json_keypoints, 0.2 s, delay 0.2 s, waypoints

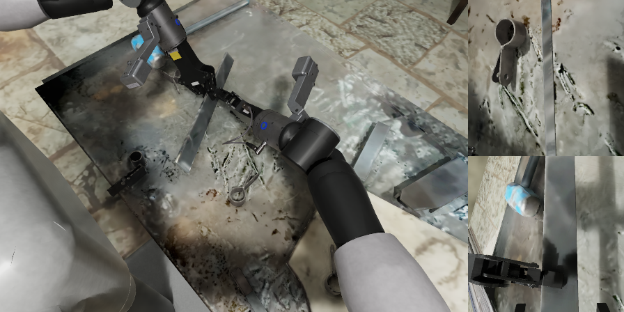R 417 103 148, 9 87 -48, 32 -48 -82, 53. L 416 164 119, 15 -53 -83, -43 73 -54, 7. Camera 129 -237 689, 34 37 -86, 74 -67 0
{"right": {"points": [406.7, -2.1, 205.2, 405.7, 120.3, 177.9, 429.0, 85.2, 118.0]}, "left": {"points": [397.9, 227.6, 219.1, 410.4, 173.8, 111.8, 421.9, 154.2, 126.3]}}

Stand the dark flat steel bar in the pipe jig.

{"right": {"points": [418.5, -44.1, 231.1, 418.8, 78.5, 204.2, 442.5, 43.3, 144.2]}, "left": {"points": [378.0, 217.9, 224.7, 384.1, 175.7, 112.1, 391.1, 158.9, 120.6]}}
